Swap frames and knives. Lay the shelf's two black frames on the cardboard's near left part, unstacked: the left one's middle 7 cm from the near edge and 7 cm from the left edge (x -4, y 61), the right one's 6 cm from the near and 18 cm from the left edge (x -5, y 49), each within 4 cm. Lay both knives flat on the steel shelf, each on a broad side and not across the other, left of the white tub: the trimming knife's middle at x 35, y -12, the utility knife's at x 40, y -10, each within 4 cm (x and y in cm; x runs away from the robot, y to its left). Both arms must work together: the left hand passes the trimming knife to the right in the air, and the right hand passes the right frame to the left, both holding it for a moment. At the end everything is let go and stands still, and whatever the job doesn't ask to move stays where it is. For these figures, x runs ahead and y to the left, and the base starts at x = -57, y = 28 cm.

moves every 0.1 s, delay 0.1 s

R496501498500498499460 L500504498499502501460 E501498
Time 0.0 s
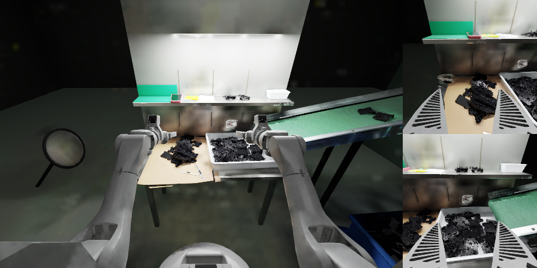C530 R568609442501541591600496501119e557592283 L453611440495543590600500506119e443591283 E500530

R492502495501496498460 L499508496499503503460
R483505489502492495460 L498518491497507506460
R476508485502488492461 L497526488495510508460
R473510481502486490470 L491531486494511510464
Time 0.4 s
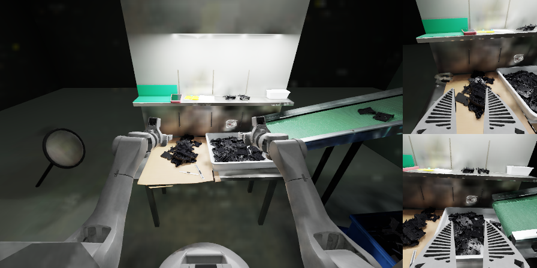C530 R561610438493539592599490512042e561594279 L453616437501545589600507496042e437590281 E500530

R474510480503485490494 L491535484494512511487
R484508487502491493500 L491523489496508508500
R484508486501491493500 L492522490496508508500
R473507483502487491500 L495528487495511510500
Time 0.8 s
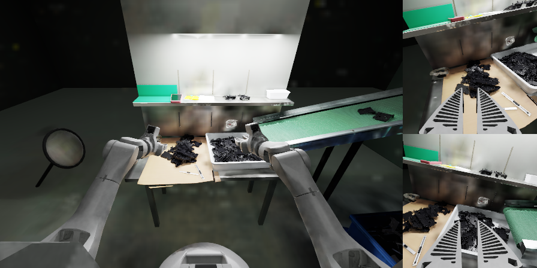C530 R552613432482537591594479527034e569597272 L452627432508552585596517480029e427587280 E500530

R483506487502491493500 L492520491496508507500
R484507487502490494500 L491521490496508507500
R474508482503486492500 L495527487495511510500
R482507486502490493500 L493519492497508508500
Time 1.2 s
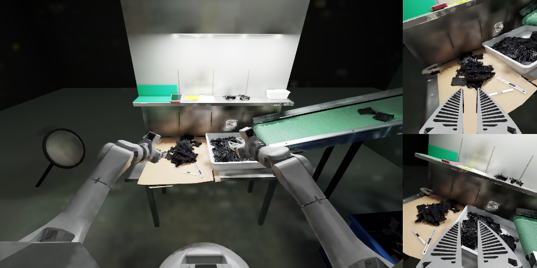C530 R542615426470536588585469542035e576598268 L451638426513560579590526465029e419583279 E500530

R483507486502491493500 L491517491497508507500
R475507482502487491500 L494525486495512509500
R481506487501490494500 L492518490497508507500
R484505488502490493500 L490514490497507507500
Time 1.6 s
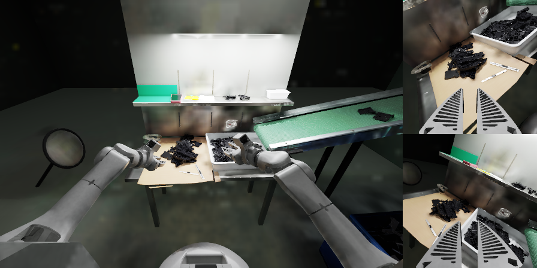C530 R535618421462537585576460552035e583598265 L449646422517565574582532453029e413579280 E500530

R474508482503486491500 L494522482495511509500
R483506487502491494500 L492515488496508507500
R484506487502491494500 L490513487496508507500
R475508481502486491500 L492518480495512509500
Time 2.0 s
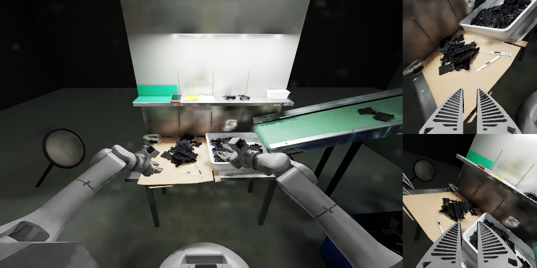C530 R526620415453538579563452561035e588597264 L448654415520572567571536440029e409575280 E500530

R482505486502490493500 L492513486496508506500
R485502489503491494500 L490511485496508506500
R475504482503486492500 L491516476494512508500
R483503488502490494500 L491511484496508506500
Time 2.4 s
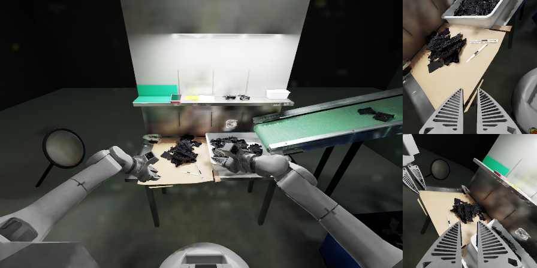C530 R516623407443542571546444569035e592595265 L446661406522579557557537427029e405571280 E500530

R486503490502491493500 L490508484497508506500
R477507483503487491500 L491512474494511508500
R483503488502490494500 L492509480496508506500
R485503489502491494500 L491505482496508506500
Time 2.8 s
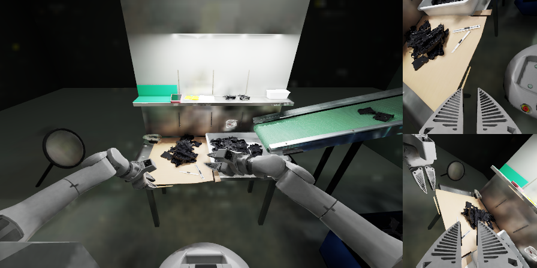C530 R509624402438545564531439573035e596593267 L442665398521584550546536419029e402567280 E500530

R479506484503488492500 L491509472494511507500
R482504487502490494500 L492505479496509506500
R494500497501496497500 L491504478496509506500
L492506470494511507500
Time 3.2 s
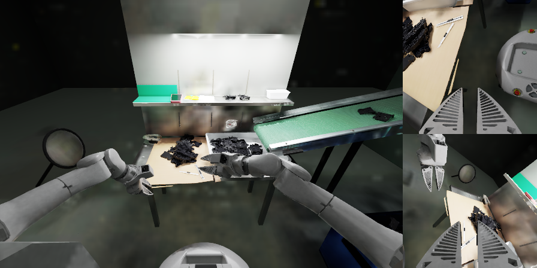C530 R503625397434548558518435574035e597592269 L440669387520590540531533411029e399563279 E500530

L491504475495509506500
L491503475495509505500
L490504469494510506500
L490503472494509506500
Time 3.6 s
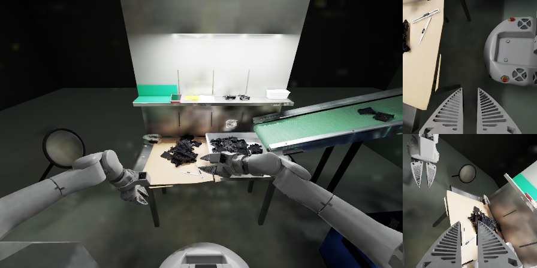C530 R503626397434548558517435574035e597592270 L436671375517594529516527405029e396560278 E500530

L490503471494509506500
L490503468494511506500
L491503472495510506500e493484501
L490504470494509506500e494484502
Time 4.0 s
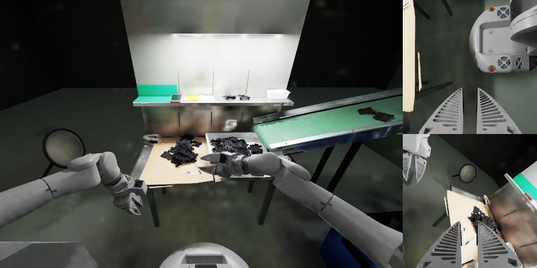C530 R503626397434548558517435574035e597592270 L433674361512598518500518402029e393555277 E500530

L489499475495509506500
L490501476495509505500
L495501485497505503500
L496501488498504503500
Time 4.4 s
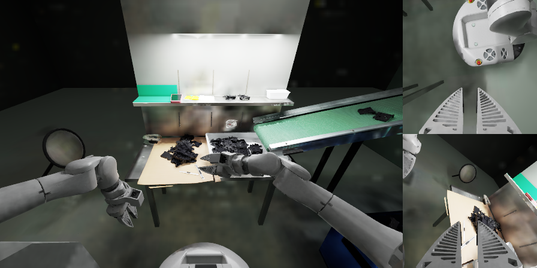C530 R503626397434548558517435574035e597592270 L429674352507599510490511401029e392551277 E500530

L496502486497505503500e498489504
L496502486497505503500e497488505
L495495497500503502500
L497497496500503501500
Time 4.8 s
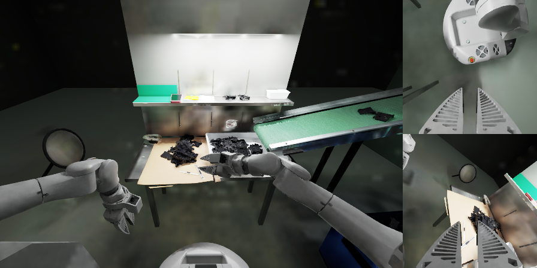C530 R503626397434548558517435574035e597592270 L428675346504600506484506402029e391549278 E500530

L498500493499503501500
L498501493498502502500
L499501493498502502500
L500501495e499492505
